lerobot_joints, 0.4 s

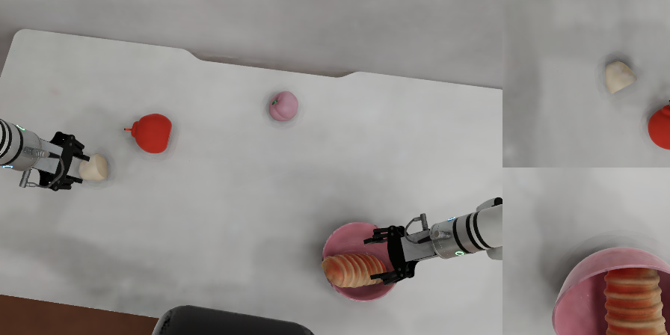R joints 29 92 -88 -58 75 98 76, 281 -211 124, -16 56 -81, -97 -26 1, 57. L joints -25 -66 89 97 -79 -97 -109, 332 312 249, 16 -19 -97, 97 -12 19, 32. Camera 105 -11 1062, 31 5 -95, 15 -99 0
{"right_j1.pos": 28.8, "right_j2.pos": 92.4, "right_j3.pos": -88.4, "right_j4.pos": -58.0, "right_j5.pos": 75.1, "right_j6.pos": 98.4, "right_j7.pos": 76.2, "right_grip.pos": 99, "left_j1.pos": -25.1, "left_j2.pos": -66.1, "left_j3.pos": 88.7, "left_j4.pos": 97.1, "left_j5.pos": -79.1, "left_j6.pos": -97.1, "left_j7.pos": -108.7, "left_grip.pos": 55}

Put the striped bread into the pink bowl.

{"right_j1.pos": 29.9, "right_j2.pos": 87.1, "right_j3.pos": -85.3, "right_j4.pos": -61.9, "right_j5.pos": 78.8, "right_j6.pos": 104.6, "right_j7.pos": 80.1, "right_grip.pos": 100, "left_j1.pos": -25.1, "left_j2.pos": -66.1, "left_j3.pos": 88.7, "left_j4.pos": 97.1, "left_j5.pos": -79.0, "left_j6.pos": -97.1, "left_j7.pos": -108.7, "left_grip.pos": 56}
